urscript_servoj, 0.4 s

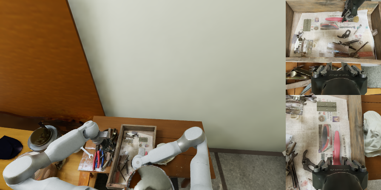R joints 17 82 -86 113 152 24 80, 322 17 24, 30 -11 -95, -6 -99 10, 31. L joints 136 12 -85 -111 -29 26 64, 366 259 130, -1 -34 -94, -100 2 0, 30. Camera -49 13 1200, 68 4 -74, 6 -100 0
servoj([0.2939, 1.4397, -1.5010, 1.9732, 2.6571, 0.4193, 1.4018]) # right
rq_move(177) # right
servoj([2.3715, 0.2140, -1.4806, -1.9445, -0.5061, 0.4467, 1.1083]) # left
rq_move(179) # left

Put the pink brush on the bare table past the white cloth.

servoj([0.2811, 1.4404, -1.5124, 1.9630, 2.6470, 0.4196, 1.3933]) # right
rq_move(179) # right
rq_move(180) # left
